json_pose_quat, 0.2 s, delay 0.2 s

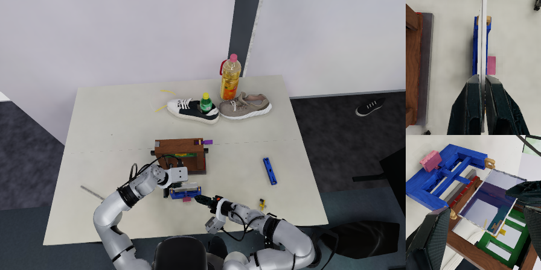R 232 -51 161, 40 73 -55, 10 56 82, 60. L 296 30 155, 2 -50 -86, -100 -5 1, 4. Camera 36 -40 1035, 47 -3 -88, -5 -100 1
{"right": {"position": [0.232, -0.051, 0.161], "rotation": [0.160, 0.140, 0.868, 0.448], "gripper": 0.060}, "left": {"position": [0.296, 0.030, 0.155], "rotation": [0.183, 0.700, -0.665, 0.185], "gripper": 0.004}}

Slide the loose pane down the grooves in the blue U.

{"left": {"position": [0.296, 0.031, 0.146], "rotation": [0.181, 0.697, -0.668, 0.187], "gripper": 0.000}}
